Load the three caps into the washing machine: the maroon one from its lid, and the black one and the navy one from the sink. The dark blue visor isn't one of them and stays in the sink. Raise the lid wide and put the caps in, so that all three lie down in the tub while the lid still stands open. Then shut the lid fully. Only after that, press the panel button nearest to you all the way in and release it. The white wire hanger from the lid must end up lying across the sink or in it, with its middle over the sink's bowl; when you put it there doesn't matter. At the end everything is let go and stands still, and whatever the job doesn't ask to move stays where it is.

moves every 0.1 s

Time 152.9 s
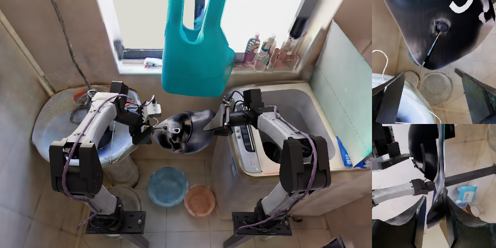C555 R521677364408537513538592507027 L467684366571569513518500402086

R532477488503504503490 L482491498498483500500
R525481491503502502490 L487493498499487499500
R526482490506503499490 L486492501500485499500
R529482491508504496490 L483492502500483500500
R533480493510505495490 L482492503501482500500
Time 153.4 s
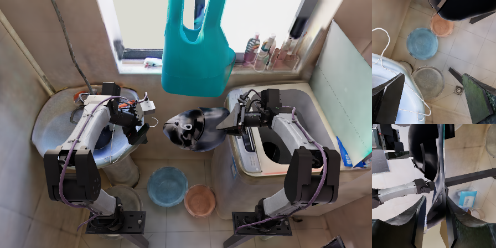C555 R534669362409536522539592508027 L460683366565572524538497408086

R538480494513506492490 L480490505501481500500
R540485494513507490490 L479491505501480500500
R536491493511506490490 L481492505501481500500
R539493493511507488490 L481492505502481500500
R541494494512508486490 L480492505502480501500
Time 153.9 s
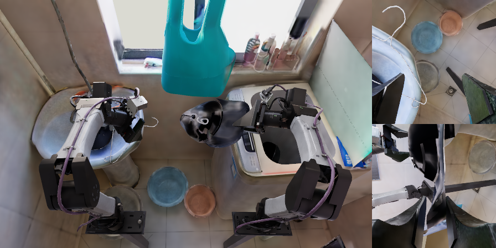C555 R547663361415538537546587517027 L453682367557574536556497417086

R539495495511508487490 L481492506502481501500
R541494494512508486490 L482493507502480501500
R542493494512507486490 L483494508502479501500
R539494495511507486490 L485495508503481501500
R540494495511507486490 L486495510503480501500
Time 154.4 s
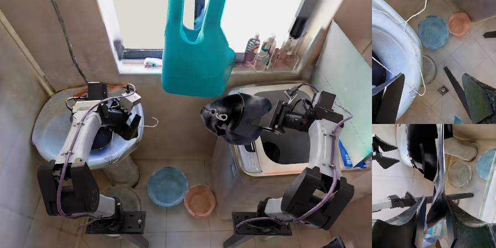C555 R564660361426540554559577523027 L447681369545577546574498433086

R541494493512508485490 L487495511504479501500
R539494494511507486490 L489496511504480501500
R540493495512508486490 L492496511503479500495
R541493497512507486490 L494496512502478499495
R537494497511507487490 L496496511503481498500
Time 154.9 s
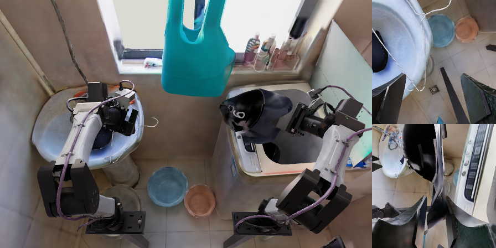C555 R581658360441541570573563525026 L442682373528579555590499455082

R539493499510507486490 L499499512502480498494
R540493501509508484490 L501501513501478498494
R534493502508507486490 L502501512501481498500
R538496504504508482490 L503505514500479498494
R543497506501511478490 L502508516500476498494
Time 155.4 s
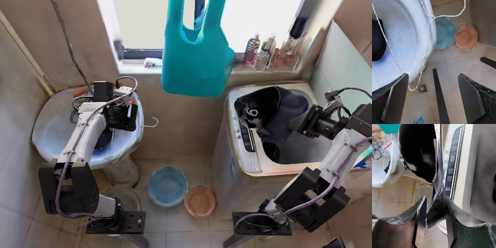C555 R591657359452541578581554522026 L442683375517580558597497475074

R552498508498514474490 L505510519499473498491
R558501510497516472490 L506509521500471497494
R561503511496518472490 L507508522500470497491
R563505512495519472490 L507504525502469498494
R563507513495520472490 L507500528503468498491
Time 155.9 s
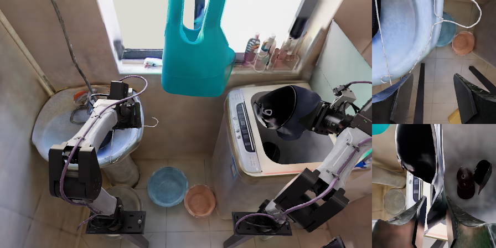C555 R605657362476552582595531508026 L445691379500585552600496506061

R563507515495521472490 L507500528504468498494
R560513517494520474490 L506501525503468498491
R555520519492518477490 L506504521501468498494
R547534521489515485490 L505504518500470498491
R541544521487513491490 L504505513499472498494
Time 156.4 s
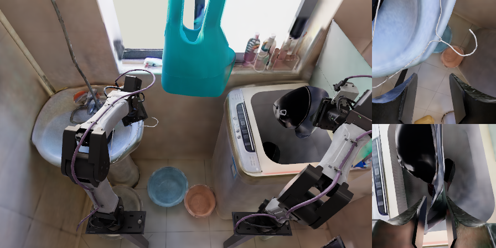C555 R620663369505561579599506489026 L449695389482586548590495544046

R533542517488510494490 L502504508499477499500
R528542516489509495490 L502504506499478499495
R523542517489508495490 L503505505499479500495
R521542518489508495490 L503505505499480500500
R520547518488508496490 L503507505499479500500
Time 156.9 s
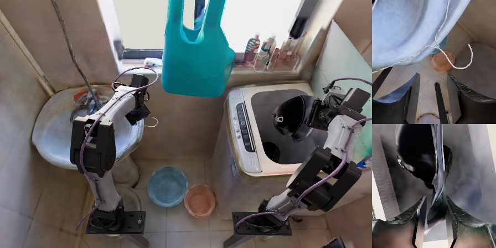C555 R623676374507571570599506484026 L450698393473587541577494563040

R520549517488508496490 L503507505499478501500
R520546516489508496490 L502507505500479501500
R519547515490507495490 L502508503500479502500
R518547515492506494490 L501508502500479502500
R518547514493506494490 L500507502500479502500
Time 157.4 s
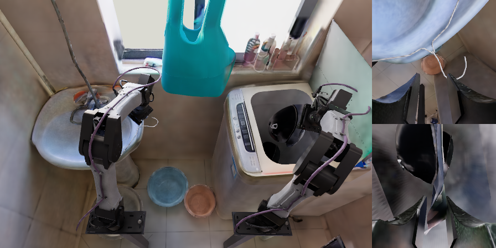C555 R624692379507580559598506480026 L452701396465587534560494580040

R516551513495505494490 L500507502500480502494
R515553511496505494490 L499507500499480502494
R514554510498504494490 L499508499499480502500
R514541509499504493490 L499506497499485502500
R514540510500504493490 L499506496499485502500
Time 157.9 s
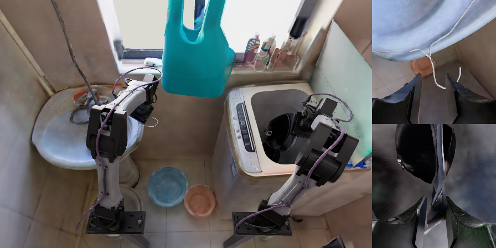C555 R624710382507583555598506479026 L452705399459587525540493591035

R514542511501504492490 L499506497499484503500
R513550511500503493490 L500507500499482503500
R511544507499503494490 L499507497498486503500
R511543507499503493490 L498504494497491503500
R512543508500503492490 L497501492497495503500
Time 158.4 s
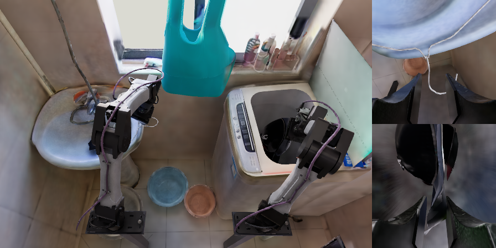C555 R624723384507583555597506479026 L453708400455588518525492597035

R512549509500503492490 L497498494498497503500
R510543505499504494490 L497499494498499503500
R509544504499504494490 L498500494498499503500
R510543506500504493490 L498500495498500503500
R510550507500503493490 L499500497
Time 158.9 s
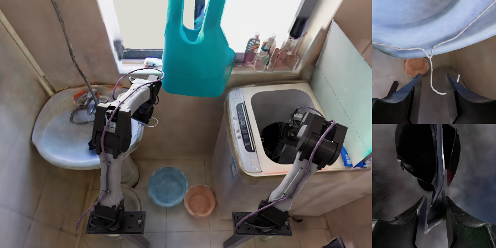C555 R624739388508582556598505479026 L452707399453587516522494597035

R508543503499503494490
R506544502499503494490
R506543504500502493490
R504550505500502493490
R500554503498500493490
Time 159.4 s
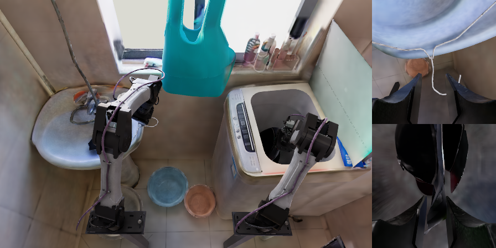C555 R621755388506583555598506480026 L452707398453587516523495597035

R499552504499498493490
R502543507500497492490
R503540510502496492490
R502540512502495491490
R501539510502494492490
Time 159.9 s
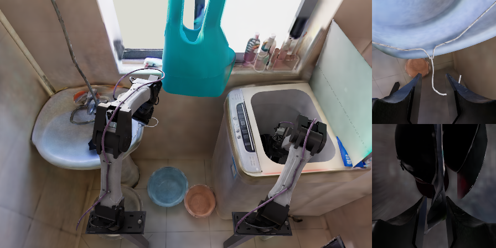C555 R617771389504584554599506484026 L452707398453587516523495597035

R497543507501493493490
R494546503500493494490
R492547500499493495490
R493538495497495495490
R493536490496496496490
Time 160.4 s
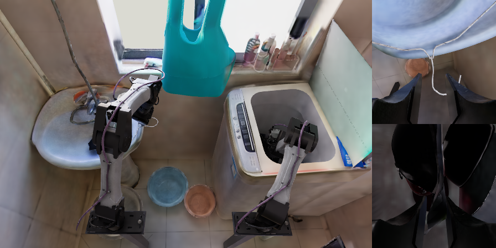C555 R616781394503581559599503490026 L452707398453587516523495597035

R493537487495497497490
R494539486495498497490
R494535483494498497490
R494533481493498497490
R494533480493499498490
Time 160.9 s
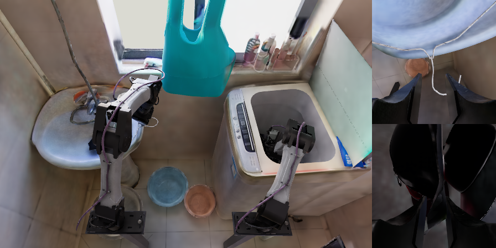C555 R616785396503580561600503492026 L452707398453587516523495597035

R494535480493499498490
R494536478492499498490
R494535478492499497490
R494535478492499498490
R494533477492499498490
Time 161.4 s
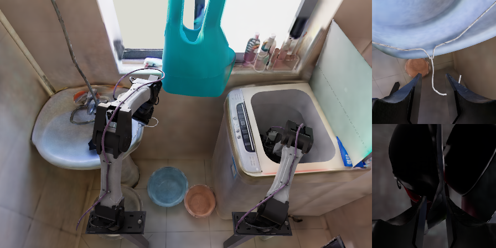C555 R616789397503579561600503492026 L452707398453587516523495597035

R494531477492499498490
R494528477492499497490
R494528477492499498490
R493527476492499498490
R494527477492499498490
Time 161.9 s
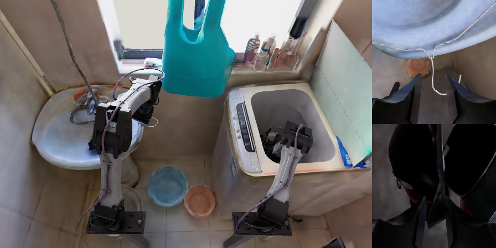C555 R616791396503579561600502492026 L452707398453587516523495597035

R494525477492499498490
R494521479492500498490
R494516482493500499490
R496510486494501500490
R497507488495501501490
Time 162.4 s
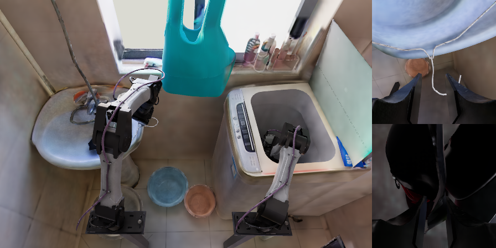C555 R615795394505580559600499494025 L452707398453587516523495597035

R497505489496501501490
R497505489496501501490
R497505490496501501490
R498504491497501501490
R498504493497501501490
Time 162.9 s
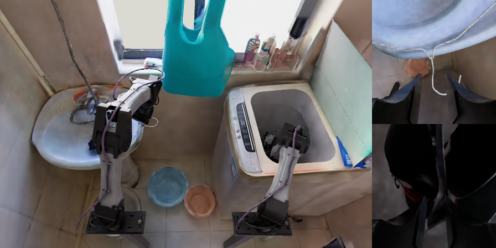C555 R615795393505581558600499493025 L452707398453587516523495597035

R498503494
R499502495
R499502496
R499501497
hold
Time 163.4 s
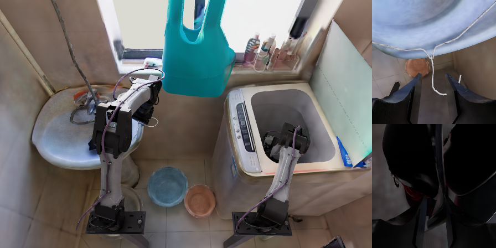C555 R615796392505582556600499493025 L452707398453587516523495597035

hold
R500499502
R500499503
R500499503
R500499503
R500499503
R500499503
R500499502
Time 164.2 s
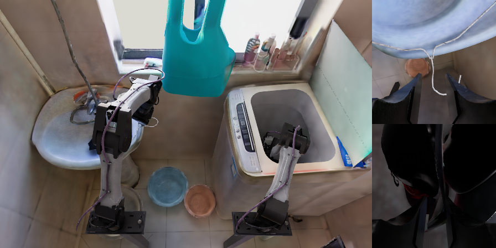C555 R615796391505583555600499492025 L452707398453587516523495597035

R501499502501500501540 L506509500500500500494
R500499502501500501540 L511516501500500500494
R501498504502500500540 L513520501
R507488517506499498524 L511521500
R512482526509499496520 L506518499
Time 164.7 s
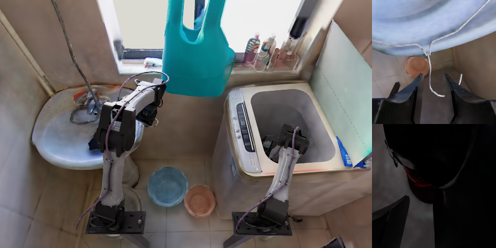C555 R611800384502588548600502492081 L456712400453587516524495597029

R512482526510499496510 L502516498
R511482526509499496500 L500514496
R511483525509499496500 L499514495
R510485522507500497500 L499514494
R508486518506500498500 L499515494
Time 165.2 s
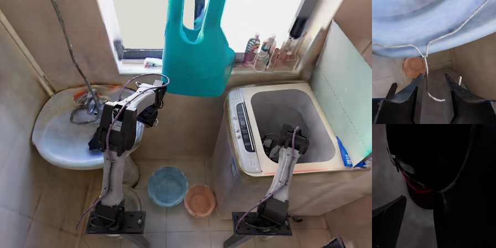C555 R613799388503585553600501493086 L456715400453587518524493597029

R506489512504500498500 L499517494
R503492507 L499517494
R501497502 L499514493
R499501498 L499510494
R499503496 L499507494
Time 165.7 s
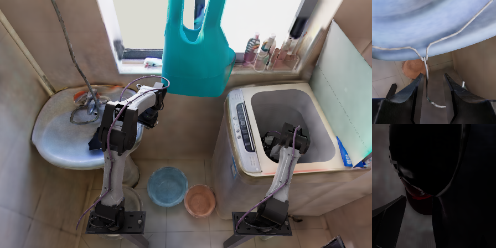C555 R615796391504583556600499493086 L456718400453587517524493597029

R499503496 L499507493
R499502496 L499507493
R499502496 L498507493
R499502496 L499505494
R499502496 L500503496
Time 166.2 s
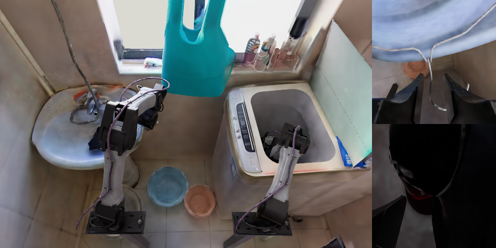C555 R615796391504583556600499493086 L456720399453587516523494597029

R498502497 L500501498500500500471
R498502497 L500501499500500500471
R499502496 L499500500500500500487
R499502496
R499502496
R499502497
R499502497
R499502497
R499502498
R500501498
R500502498
R500501498
R500501499
R500501498
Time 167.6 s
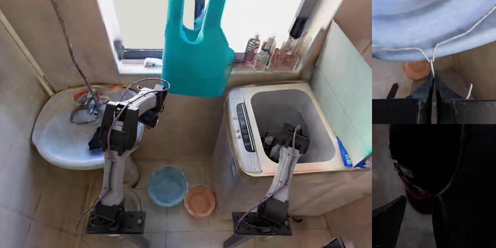C555 R614796391504583556600500493086 L456720399453587516523495597003

R500501499
R500501499
R499501499
R499501499
R499501499
R500489493498500501500 L498485495501500503498
R499477488496500501500 L496471491502499506498
R499465486495500501500 L488463481502502508498
R504456493497499499500 L481455472503505510498
R508455499499500498500 L473458465503509509498
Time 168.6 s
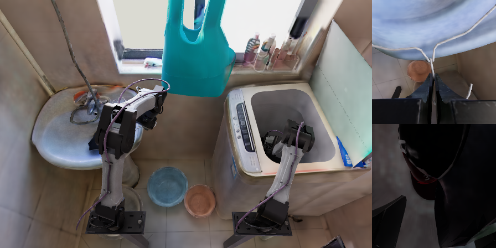C555 R612789386502586550600502493086 L455717394450585516524496597003

R509459500 L469466465503513507498
R508463498499502499500 L468477468502515506498
R506475497 L477483483503513504498
R507471499 L475484488504512504498
R509465503500503499500 L472484486505514503498
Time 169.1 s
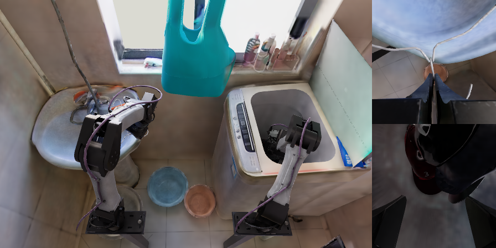C555 R613774386503587550600501493086 L445711378449583523540500592003

R510457504500504499500 L467484477505516504498
R510463506501504499500 L475483487505513503498
R509463504501505500500 L477483493506513502498
R507464499499506501500 L475487495505515502498
R507458498499506501500 L468490486504516502498
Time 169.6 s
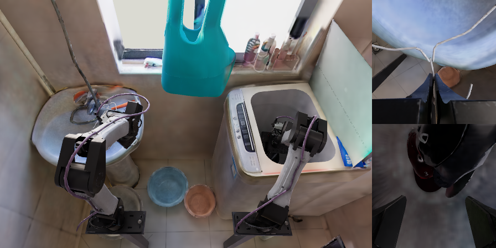C555 R615761389504586551600500491086 L436709369450581529551501586003

R507463500500506500500 L475488491504514501498
R507461499502504500500 L481487499505517500498
R505461496502503500500 L484489503504519499498
R504460494502502500500 L482492500503520499498
R505454496504501500500 L481491501503522499498
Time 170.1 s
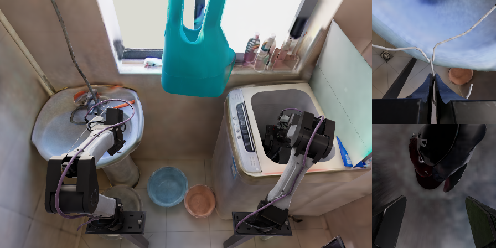C555 R616744389507585553599500487086 L424709361456583535565502576003

R505452497505501500500 L482490504504523499498
R503453495505500500500 L483490506504524499498
R501453494505499500500 L483490507504524499498
R499454494505498501500 L483490508504525499498
R498453494505497501500 L482490508505525499498
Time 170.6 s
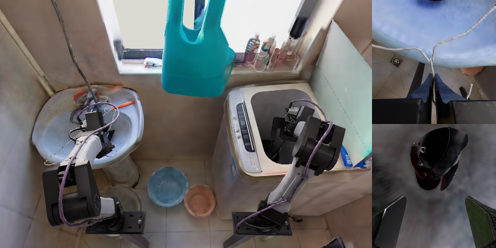C555 R618725388510581558599498486086 L416709357468586541580502560003

R498468495504497501500 L489490509506520499498
R498467496504497501500 L488490510506520500498
R498464496504496501500 L486490511506521500498
R499456495505496501500 L480490510506522500498
R501461500506497500500 L485490512506518500498
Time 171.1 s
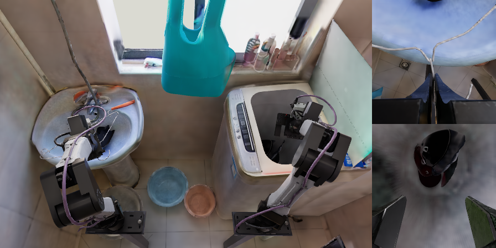C555 R617713384508580560599500487086 L409710354478587544590500544003

R503456503507497499500 L486489515506520500498
R503453504507496499500 L483487517506521500498
R503445503508496499500 L476486517506522500498
R504453504508497498500 L483487515506518500498
R503452504508496498500 L486489511505519499498
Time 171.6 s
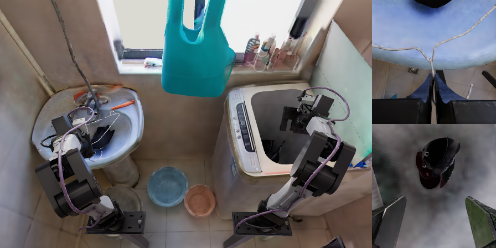C555 R618700383508577564599499488086 L402710355488587547596499527003

R501453502507496499500 L486490509504521499498
R502447501508496499500 L480490508503522499498
R502454503508497499500 L485490509504517499498
R502451503508496498500 L488492509504518499498
R501451501508496499500 L489494509503519498498
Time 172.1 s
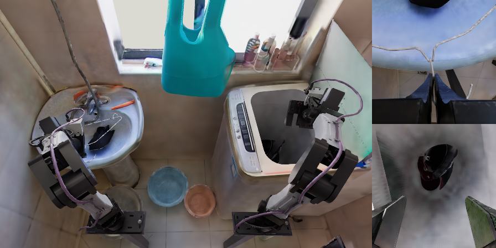C555 R618687382507574567599500490086 L395711355498588547600498509003

R501445500508496499500 L485496509502520498498
R501453501508496498500 L489494509503516499498
R500466503507496498500 L489502511500514499498
R499481503505497499500 L488509514497512499498
R500488503503497500500 L489508514498509499498
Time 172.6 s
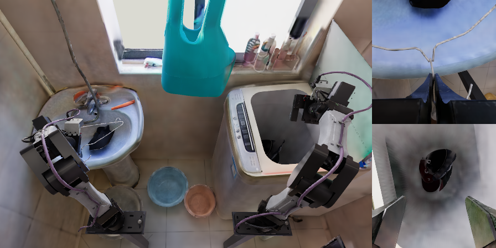C555 R618677381506571570600500491086 L390715357506590543600496494003

R502487505504498499500 L491510512497507499498
R502486506505498499500 L493509510497506501498
R503487506505498498500 L493507510498505501498
R503489505504499498500 L495508507498504501498
R502492504503499498500 L497506507499503501498
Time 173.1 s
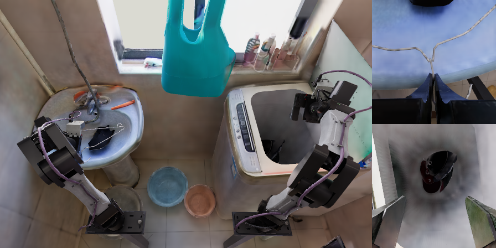C555 R618676381505570571600500493086 L387720357509593537599495490003

R502494503 L497507508499503501498
R502496502 L497504509
R502497502 L496503509
R502496502 L495502510501501502498
R502497502 L495504510
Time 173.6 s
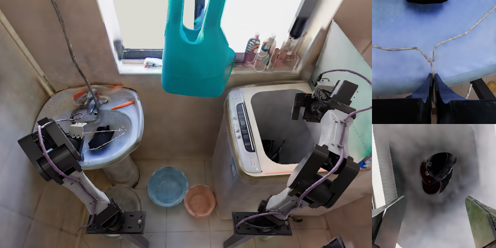C555 R618675382505569572600500493086 L388724357510594533599493489003

R501498502 L495506509500501502498
R501498501 L495508508
L496507507
L498506505
L499505503
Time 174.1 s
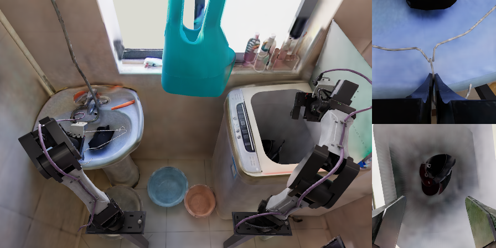C555 R618674382505568573600499493086 L387725359509594534599495487003

L498502503
L498501502
L498501502
L498501502
L498501502
L498500502
L498499501
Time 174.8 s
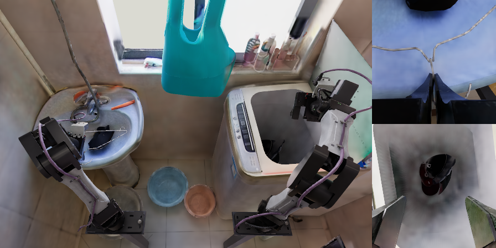C555 R618674382505568573600499493086 L387726359510594534599494487003

L498499501
L498499501
L498498501
L499498501
R500489490502502500500 L499498501500499501522
R500478481504503499500 L499499502500499501522
R499468472505505499500 L499499501500499501517
R496478475503504501500 L503500500
